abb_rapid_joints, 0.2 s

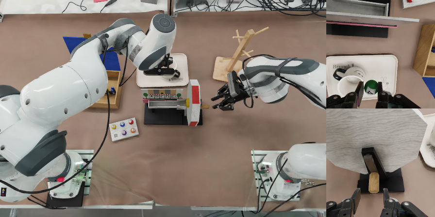R joints -6 -8 37 -157 82 136 -124, 298 -216 135, -12 67 -73, 98 -2 -18, 40. L joints -92 22 47 -105 -7 121 133, 440 74 244, 16 11 -98, -6 99 11, 25. Camera -43 27 1046, 32 1 -95, 0 -100 -1
T_ROB_R: MoveAbsJ [-6.3,-7.5,37.4,-156.9,81.6,135.9,-123.7], vmax, fine, tool0;
T_ROB_R: g_MoveTo 40.4;
T_ROB_L: MoveAbsJ [-91.6,21.9,47.0,-104.9,-6.7,121.3,133.4], vmax, fine, tool0;
T_ROB_L: g_MoveTo 24.6;

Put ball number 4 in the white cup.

T_ROB_R: g_MoveTo 40.1;
T_ROB_L: MoveAbsJ [-80.7,30.9,40.7,-93.6,-14.0,118.0,140.0], vmax, fine, tool0;
T_ROB_L: g_MoveTo 0.1;
